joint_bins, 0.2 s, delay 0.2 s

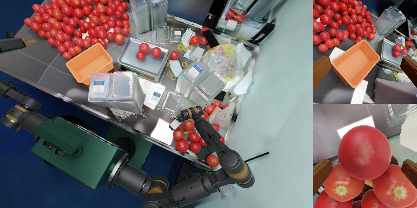R joints 34 59 117 99 -65 43 -27, 373 -355 91, 1 1 -100, 94 -34 0, 71. L joints -86 16 11 -130 -107 96 -87, 335 493 462, 79 -3 -62, 29 -87 41, 72. Camera 192 -302 1080, 23 13 -96, 45 -89 -1

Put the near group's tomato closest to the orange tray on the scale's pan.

123 131 125 127 125 120 131 254 128 128 128 128 128 128 128 255
